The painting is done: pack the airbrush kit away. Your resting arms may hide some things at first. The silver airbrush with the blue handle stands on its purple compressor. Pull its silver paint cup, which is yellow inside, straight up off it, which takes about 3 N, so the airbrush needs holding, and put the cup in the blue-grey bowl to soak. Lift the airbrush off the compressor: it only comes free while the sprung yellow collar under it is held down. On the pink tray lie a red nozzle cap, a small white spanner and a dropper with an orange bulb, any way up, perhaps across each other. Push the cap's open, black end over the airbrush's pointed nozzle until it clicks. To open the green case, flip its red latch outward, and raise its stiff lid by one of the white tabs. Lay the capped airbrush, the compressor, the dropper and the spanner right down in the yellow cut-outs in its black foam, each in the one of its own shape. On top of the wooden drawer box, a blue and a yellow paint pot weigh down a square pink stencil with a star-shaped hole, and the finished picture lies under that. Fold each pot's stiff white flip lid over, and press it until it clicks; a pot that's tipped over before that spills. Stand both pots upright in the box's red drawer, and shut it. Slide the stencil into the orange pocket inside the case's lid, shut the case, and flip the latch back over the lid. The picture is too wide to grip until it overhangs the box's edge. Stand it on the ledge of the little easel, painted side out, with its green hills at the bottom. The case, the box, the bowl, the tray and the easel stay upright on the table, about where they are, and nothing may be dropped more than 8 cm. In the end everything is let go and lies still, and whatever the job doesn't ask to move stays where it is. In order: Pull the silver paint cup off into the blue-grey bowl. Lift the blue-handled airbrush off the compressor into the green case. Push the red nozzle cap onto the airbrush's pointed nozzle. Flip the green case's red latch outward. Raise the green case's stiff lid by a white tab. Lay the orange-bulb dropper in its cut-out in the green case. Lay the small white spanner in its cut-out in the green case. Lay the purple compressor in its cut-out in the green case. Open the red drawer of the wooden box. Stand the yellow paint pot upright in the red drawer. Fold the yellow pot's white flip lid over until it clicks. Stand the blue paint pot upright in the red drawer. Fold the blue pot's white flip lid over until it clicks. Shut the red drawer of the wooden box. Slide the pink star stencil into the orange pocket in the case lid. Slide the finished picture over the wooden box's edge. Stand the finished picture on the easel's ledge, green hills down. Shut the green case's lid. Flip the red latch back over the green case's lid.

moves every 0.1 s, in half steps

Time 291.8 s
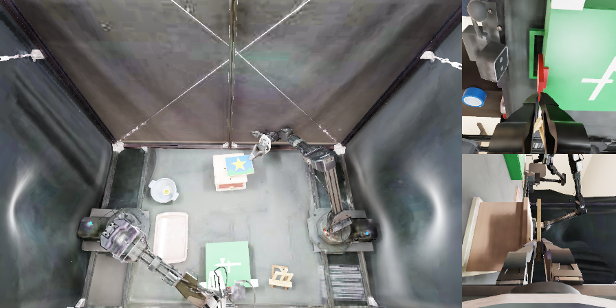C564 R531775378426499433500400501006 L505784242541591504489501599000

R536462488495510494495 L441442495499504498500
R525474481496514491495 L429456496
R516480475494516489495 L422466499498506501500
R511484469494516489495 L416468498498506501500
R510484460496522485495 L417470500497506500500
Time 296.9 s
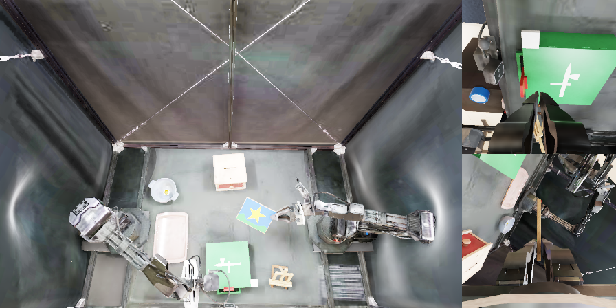C564 R546744303402519494487415448006 L484770249542591502492502600000

R514474422505482506495
R513474428504484505495
R511470432504484505495
R512468430501484504495
R512464433501486504495
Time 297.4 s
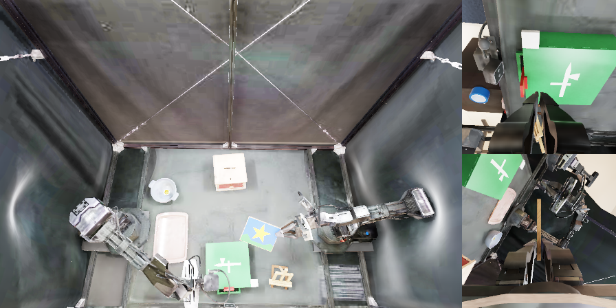C564 R549741288403518482494416447006 L484770249542591502492502600000

R515470434501486502495
R518474434502486499495
R522482436505486496495
R522490436505486494495
R526500438508486491495
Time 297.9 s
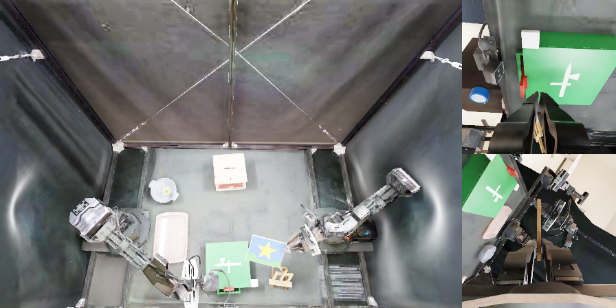C564 R554741274407523473495417444006 L484770249542591502492502600000

R527508439510488490495
R532516440516488488495
R535522441520488487495
R539532445526490488495
R540540450530490487495
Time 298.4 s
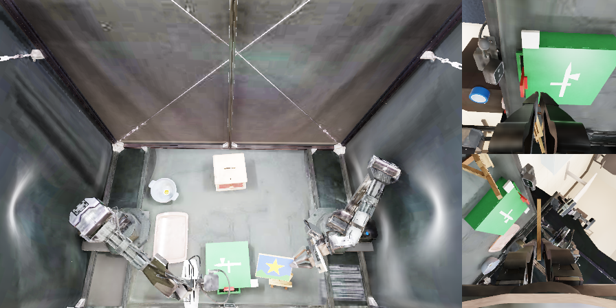C564 R562750262413539470490427433006 L484770249542591502492502600000

R529524465522494493495
R527524467526494495495
R531532464535496496495
R537540457542494496495
R537538457546496498495
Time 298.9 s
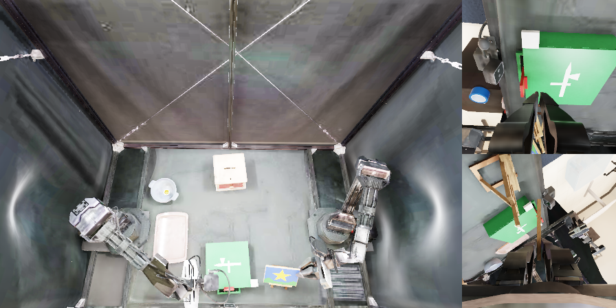C564 R570760255417552480488448416006 L484770249542591502492502600000

R529540468540498503495
R523540477531498504495
R517534482524498505495
R510522487515500504495
R505516494506500505495
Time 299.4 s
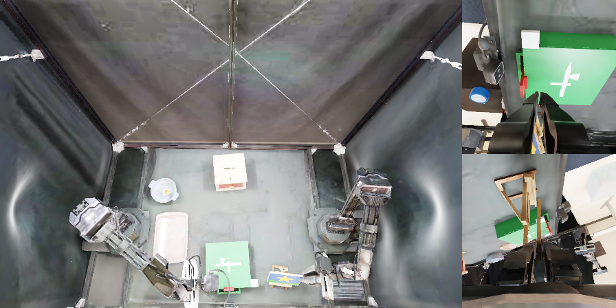C564 R574771252418556492488468406006 L484770249542591502492502600000

R502512496
R500514497
R500514500
R501512502
R503510500
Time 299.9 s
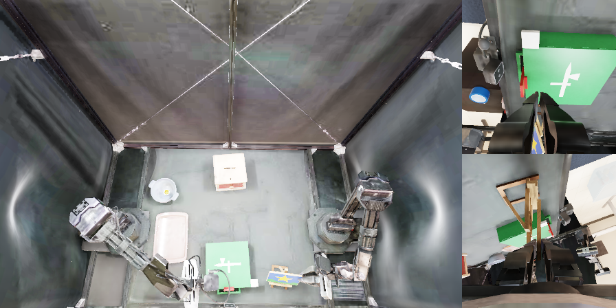C564 R574775252417555492487467406006 L484770249542591502492502600000

R502510499
R500512500502496503495
R500506500
hold
R500496500
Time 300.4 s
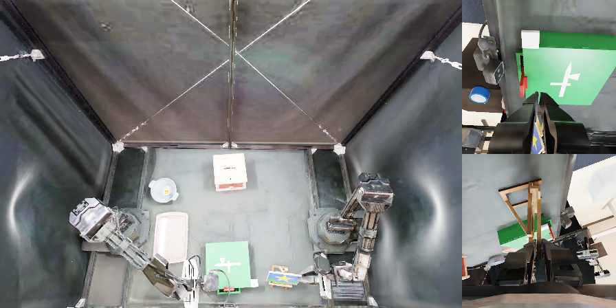C564 R574777253417556492488468406006 L484770249542591502492502600000

R499494498
R499494498
R499496498
hold
hold
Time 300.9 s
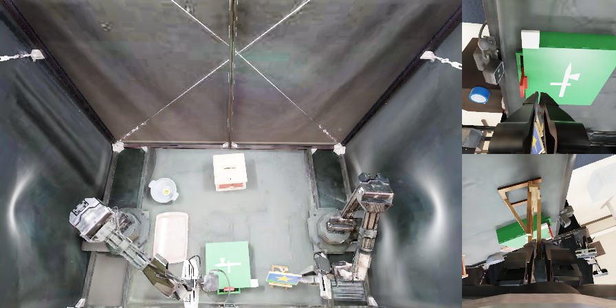C564 R574777252417555491489468406006 L484770249542591502492502600000

hold
hold
R504510505501500502495
R506520511504502505495
R504518509
R501518504
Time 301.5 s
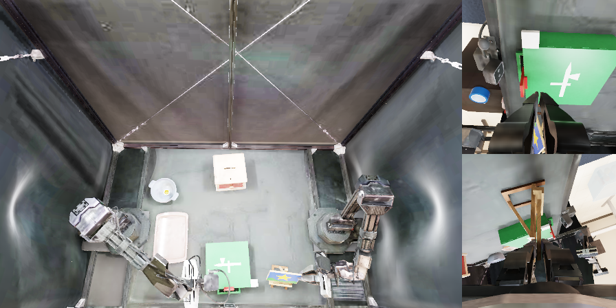C564 R575779254415553493489469406006 L484770249542591502492502600000

R500520503
R500516500
R500516497
R500516497
R500516497
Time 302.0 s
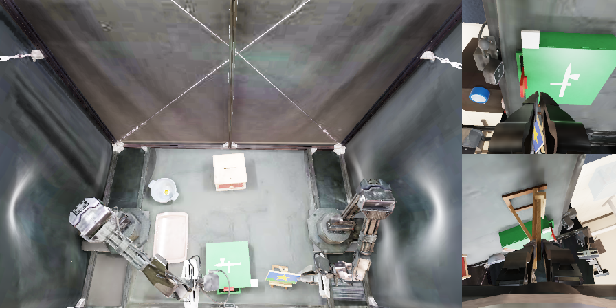C564 R575782253415552493489469406006 L484770249542591502492502600000

R500516497
R499518496
R500518497
R500512500
R500506500
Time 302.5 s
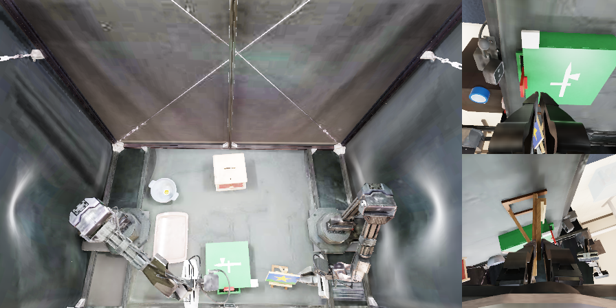C564 R575785252415552493489469405006 L484770249542591502492502600000

R500502500
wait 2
R501502502503500500517
R501502502503500500517
R500502500502500499513
hold
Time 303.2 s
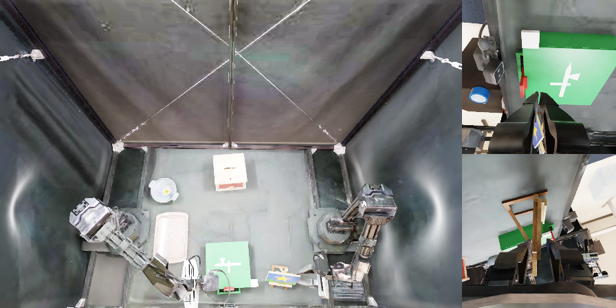C564 R575785252415552493489470405021 L484770249542591502492502600000

hold
hold
hold
hold
hold
R520486503
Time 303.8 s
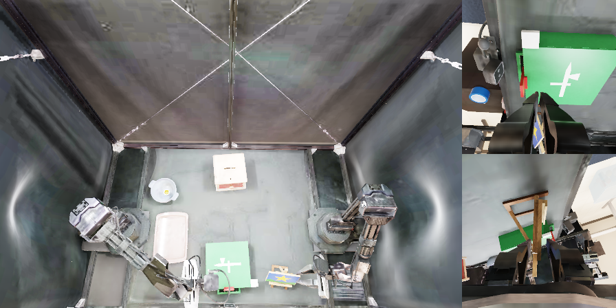C564 R575785253415553494489471405021 L484770249542591502492502600000

R542472503
R557462499
R560460497
R539472498
R519486498
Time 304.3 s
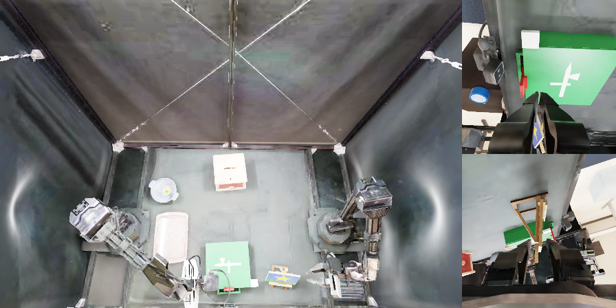C564 R585780254415553494489471405021 L484770249542591502492502600000

R505492496
R502494496
R502494496
R501494494
R501496494
R502498496
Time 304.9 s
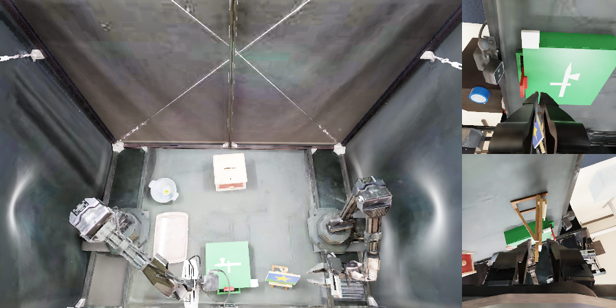C564 R585779254415553494489471405021 L484770249542591502492502600000

hold
hold
hold
hold
hold
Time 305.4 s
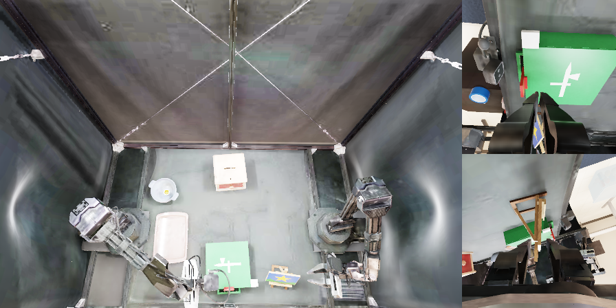C564 R585779253415553493489470405021 L484770249542591502492502600000

hold
hold
hold
hold
hold
